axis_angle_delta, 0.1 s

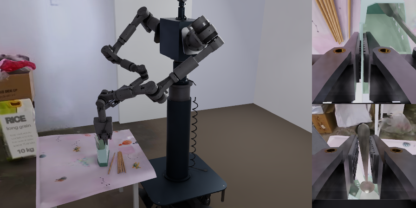R 481 -23 330, 88 19 -44, 18 -98 -7, 12. L 492 51 145, -13 -42 -90, 96 -29 -1, 2. Base. Head 0 60. Camera 816 1651 967, -35 -87 -34, -93 37 0

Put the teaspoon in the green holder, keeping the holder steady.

right position: 0.0 0.1 -1.5; rotation: 0.02 0.08 1.00 0.2; gripper: 0.0
left position: 0.0 0.0 0.0; gripper: 0.0
base: 0.0 0.0 0.0
head: 0.0 -0.1
